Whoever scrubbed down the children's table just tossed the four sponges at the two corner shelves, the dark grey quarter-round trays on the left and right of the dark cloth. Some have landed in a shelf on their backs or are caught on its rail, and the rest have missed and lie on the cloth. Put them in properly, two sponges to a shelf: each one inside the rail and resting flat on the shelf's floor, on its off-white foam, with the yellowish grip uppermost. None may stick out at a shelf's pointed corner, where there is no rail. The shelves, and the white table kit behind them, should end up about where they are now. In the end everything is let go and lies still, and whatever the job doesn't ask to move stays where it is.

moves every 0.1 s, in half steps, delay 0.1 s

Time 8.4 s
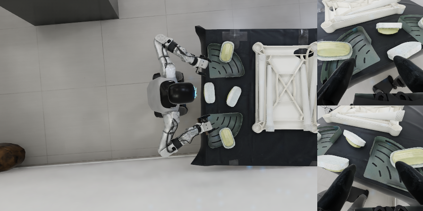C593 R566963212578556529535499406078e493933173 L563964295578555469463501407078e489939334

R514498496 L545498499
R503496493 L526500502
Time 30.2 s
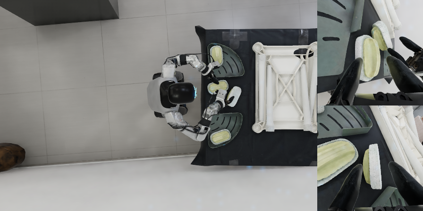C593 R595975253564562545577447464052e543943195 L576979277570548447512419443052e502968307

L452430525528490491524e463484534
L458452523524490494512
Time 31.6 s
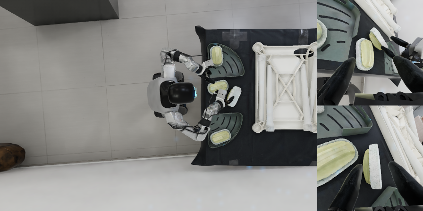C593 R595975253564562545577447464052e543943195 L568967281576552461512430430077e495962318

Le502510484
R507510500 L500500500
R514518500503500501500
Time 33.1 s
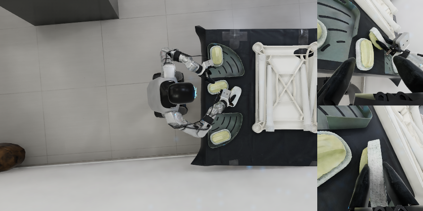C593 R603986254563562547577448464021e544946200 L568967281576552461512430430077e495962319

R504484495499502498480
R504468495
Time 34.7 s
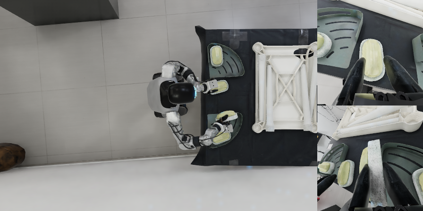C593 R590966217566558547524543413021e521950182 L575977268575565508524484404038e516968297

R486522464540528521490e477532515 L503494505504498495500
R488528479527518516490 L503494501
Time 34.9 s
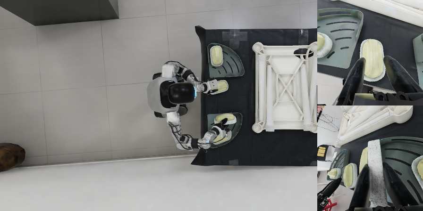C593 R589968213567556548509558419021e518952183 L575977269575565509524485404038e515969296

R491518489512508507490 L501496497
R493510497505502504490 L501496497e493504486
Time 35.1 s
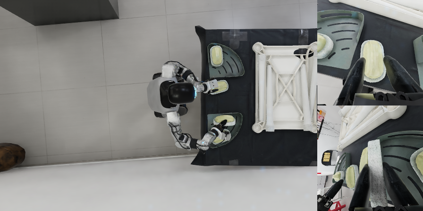C593 R588970211567556548503564423021e517955184 L575976269576564510525485404038e515969296

R496502501 Le493504486
R496502501
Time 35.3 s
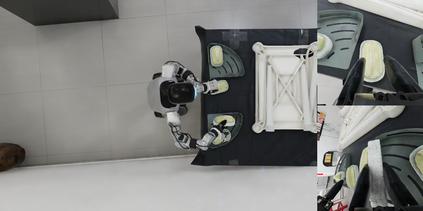C593 R588970211568555549502565424021e516955184 L575976268576564509524485404038e515969295

R497502502
R497502502
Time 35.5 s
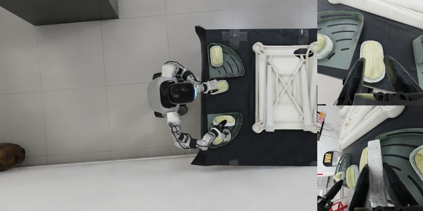C593 R588971210568555549502565424021e516955184 L575976269577564510525485404038e514969294

R497502502
R497502502
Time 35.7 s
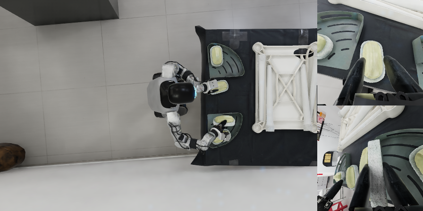C593 R588971210568556549502565424021e516955184 L575976269577563510525485404038e514969294

hold
hold
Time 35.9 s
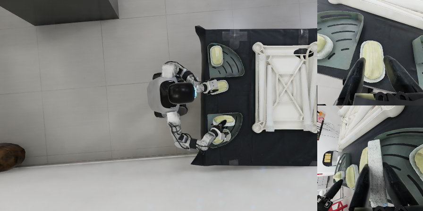C593 R587971211567556549502565424021e516955184 L575976269577564510525485404038e514969294

hold
hold
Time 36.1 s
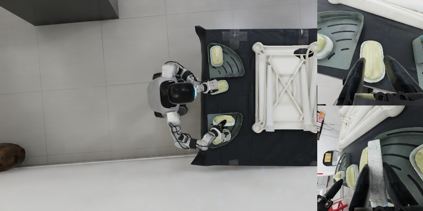C593 R587971211567556549502565424021e516955184 L575976269577564510525485404038e514969294

R488506500517496501490 L504512499
R477510501532492501490 L509522499499500503500
R482518495524494501490 L518546498
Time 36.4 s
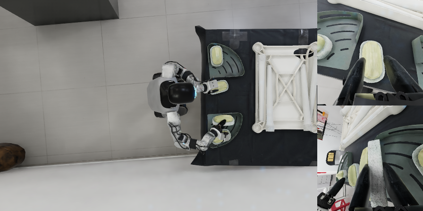C593 R586971211566553554503570428021e515955184 L576977268577563509524484404038e514969294

R493522497512498500490 L527564497
R499538498e500520519 L526562500e488504493
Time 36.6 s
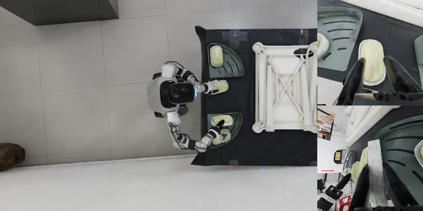C593 R585973211565548559504575434021e514956184 L578981268576564509524484404038e513969294

R499554498e496522519 L522548500e492504491
R499552496 L513526501
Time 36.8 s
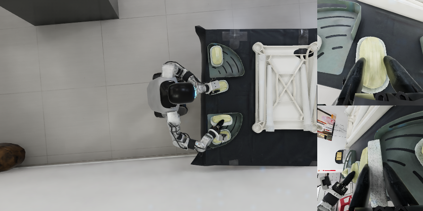C593 R584976211565547560504576435021e513957185 L580986267576565509524485404038e513970294

R501542494 L508512504
R500528500 L503502501500500500462
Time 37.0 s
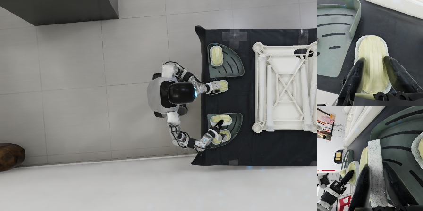C593 R584980211565547559504576435021e513959187 L581988268576565509525485404038e512970293

R498516501 L501502502500500500462
R498508501498500501528 L500502500500502500477
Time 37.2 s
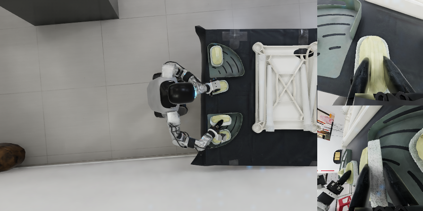C593 R584982211565548559504575435021e513959187 L581988268576564510525485404018e512970293

R498506501498500501528 L500500500500500500486
R499500496498500501521 L500486500500500500486
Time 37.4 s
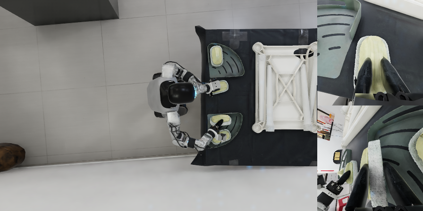C593 R584982211565548559504575434035e513959187 L581988268576564509524485404014e512970293

R499498491 L499470498500500500487
R501486480 L503436501
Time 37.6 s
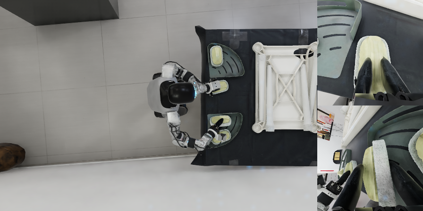C593 R584982210565548559504575434047e513959187 L581988268576564510525486404013e513970293

R504476469 L504408499496504498490
R505468463 L521398522492516498490e548482490
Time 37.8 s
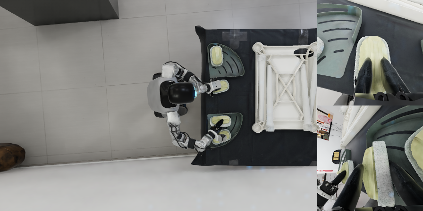C593 R584981208565549558503575433047e513958186 L581982268576564510525486404013e515969292

R504466462 L534402540488526496490e558472515
R502458470 L552424569491530497490
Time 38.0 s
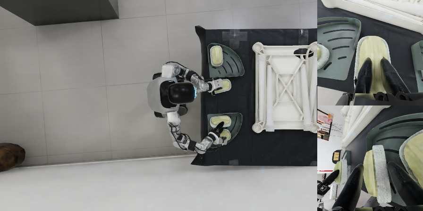C593 R585978205565549558504574433047e514955184 L584972270577564505520483404013e520967292

R501452476 L563444581492530496490
R488450486491508497507 L570478585498522501490
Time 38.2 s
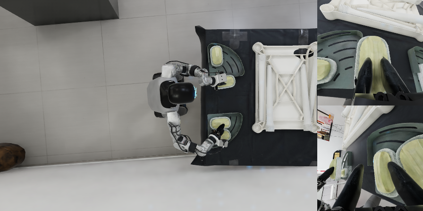C593 R585975202565549558503574433047e515953182 L589966278578562499512482402013e525964297

R476450489477516494507 L573500586504514502490
R462460496469520489528 L564530580511504505490
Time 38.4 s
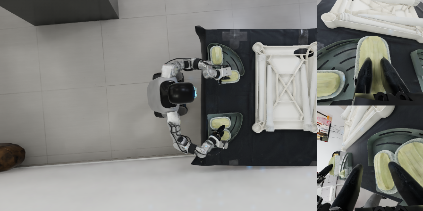C593 R584972200567552554501572430052e514953182 L595964285578562493505482402013e528959305

R459472496463522488525 L558550577518496505490
R471484495471518488513 L538552547514496503490
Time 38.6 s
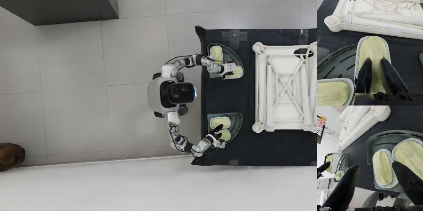C593 R580969200571555544498564423071e509955182 L600968292576565494504486401013e530956309

R484486498477512491500 L526540528509496499490
R495492496487508494500e484498498 L513516513
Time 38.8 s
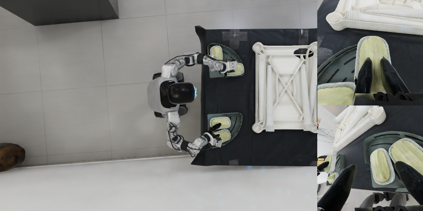C593 R578968200574556536496557418077e505956183 L603974295575566497505490401013e530955311

R498498497494504499500 L508502512
L507492510
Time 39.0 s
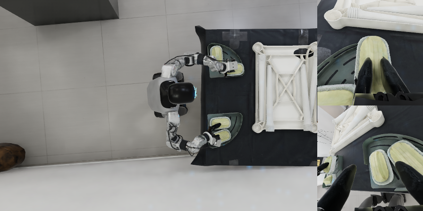C593 R577967200576556532495554416077e504956183 L603976296575566498505491401013e529955311

L507490510
L507490510
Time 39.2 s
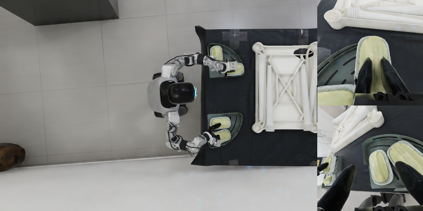C593 R577967200576556532495554416077e503956183 L603976296575566498505491401013e529955311

L504490507
L505490504
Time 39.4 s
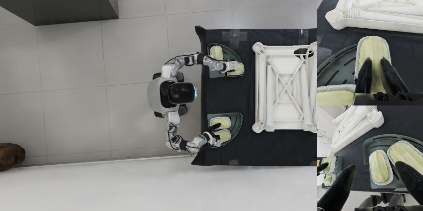C593 R577967200576556532495554416077e503956183 L603976297575566499506492401013e529955311

L504492502
L503494501
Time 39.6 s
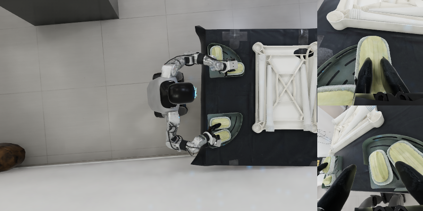C593 R577967199576557532495554416077e503956183 L604975297575566499506491401013e529955311

hold
hold
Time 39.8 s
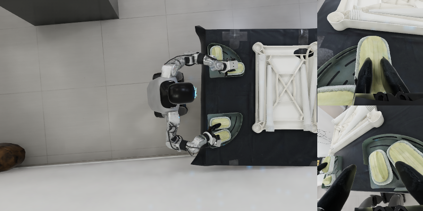C593 R577968199576557532495554416077e503956183 L604975297576565499506491401013e529955311

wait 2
L497506502501496502490
L493512504502492503490
L493520504502494503490
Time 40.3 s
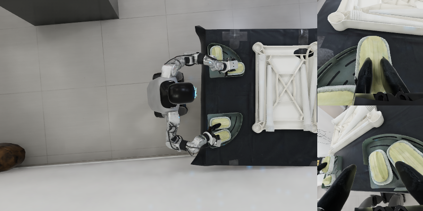C593 R577968199576557532495554416077e503956183 L604975297576565500507492401013e529955311

L494528502
L497544502
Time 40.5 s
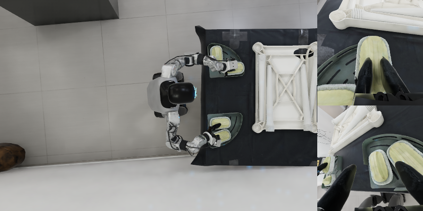C593 R577968199576557532495554416077e503956183 L604976298575566502509492401013e529956311

L497560499
L497558499
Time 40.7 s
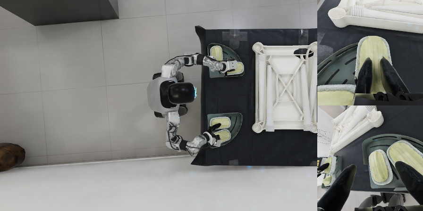C593 R577968199576557532495554416077e503956183 L603980298575566502510492401012e528957311

L498548497
L496530498
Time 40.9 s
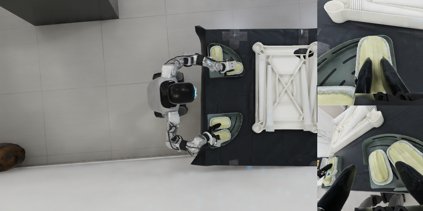C593 R577968199576557532495554416077e503956183 L604984298575566502510492401012e527958310

L496520498
L496512498501500502527
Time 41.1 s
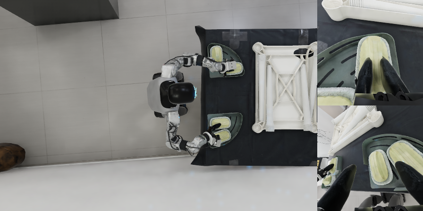C593 R577968199576557532495554416077e503956183 L604986298575566503510492401012e526958310

L494512499501500502527
L493508497501500502520
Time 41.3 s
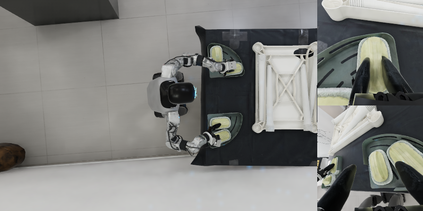C593 R577968199576557532495554416077e503956183 L604986298575566503510493401027e526958310

L492504498
L488488496
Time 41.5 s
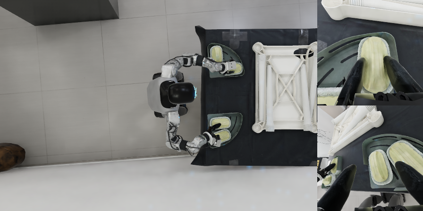C593 R577968199576557532495554416077e503956183 L603986298575566503510493401038e526958310

L483476497
L476460497
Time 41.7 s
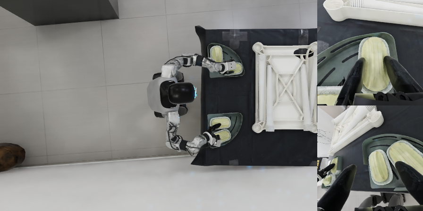C593 R577968199576557532495554416077e503956183 L603985298575565504510494401039e526958310

L473452496
L469444496498502501515
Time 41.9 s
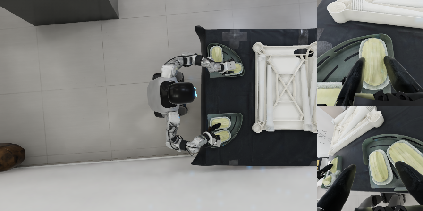C593 R577968199576557532495554416077e503956183 L601981298576565504510494401039e526958311

L468440495499504498515
L460444493501504497531
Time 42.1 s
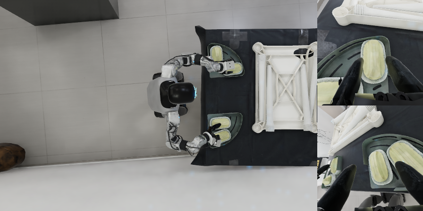C593 R577968199576557532495554416077e503956183 L599976298576565504511494401049e525958311

L451452491502504496525
L457470492501504497513
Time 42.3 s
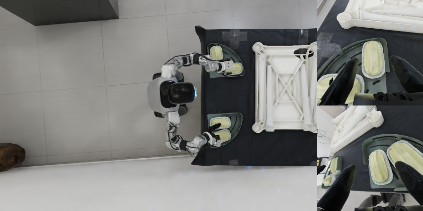C593 R577968199576557532495554416077e503956183 L595971298577564505510495401070e525959311

L467480493
L482492495
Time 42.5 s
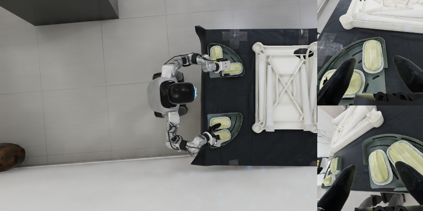C593 R577968199576557532495554416077e503956183 L592968298578563505510496401077e524960311

L488500493
L494506494
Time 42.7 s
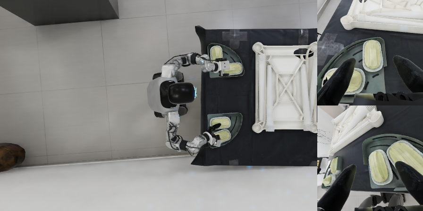C593 R577968199576557532495554416077e503956183 L591967297578562505509495401077e524960311

L495506496
L495506496
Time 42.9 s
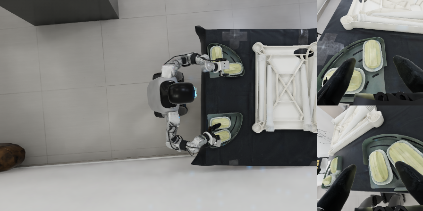C593 R577968199576557532495554416077e503956183 L591967297578562504509495401077e523960311

L495506496
L498504497
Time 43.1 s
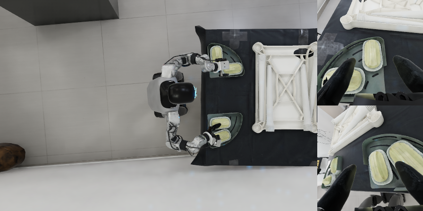C593 R577968199576557532495554416077e503956183 L590967297578563504509495401077e523960311

hold
hold
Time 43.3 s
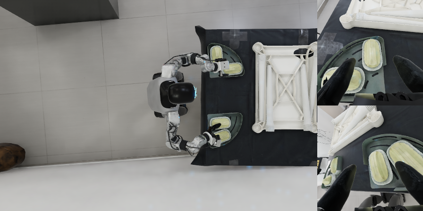C593 R577968199576557532495554416077e503956183 L590967297578563504509495400077e523960311

hold
hold
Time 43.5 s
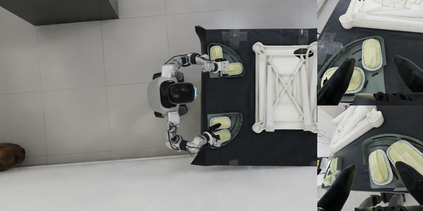C593 R577968199576557532495554416077e503956183 L590967297578563503508495400077e523960311

hold
hold
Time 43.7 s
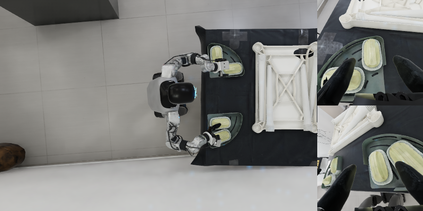C593 R577968199576557532495554416077e503956183 L590967297577563503508495400077e523960311

hold
hold
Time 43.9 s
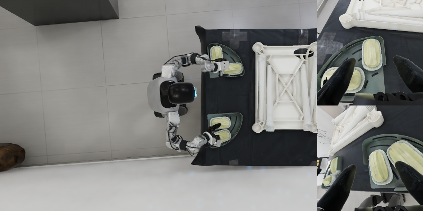C593 R577968199576557532495554416077e503956183 L590967297577563503509495400077e523960311

hold
hold
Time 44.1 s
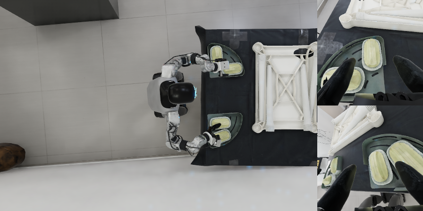C593 R577968199576557532495554416077e503956183 L590967297577563503509495401077e523960311

hold
hold
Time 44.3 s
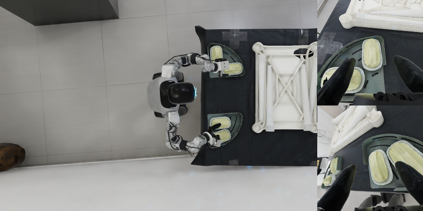C593 R577968199576557532495554416077e503956183 L590967297577563503509495401077e523960311

hold
hold
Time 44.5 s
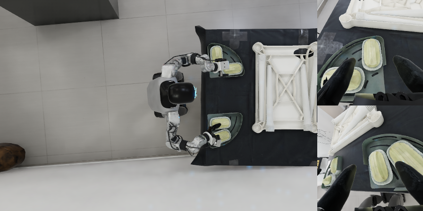C593 R577968199576557532495554416077e503956183 L590967297577563503509495400077e523960311

done
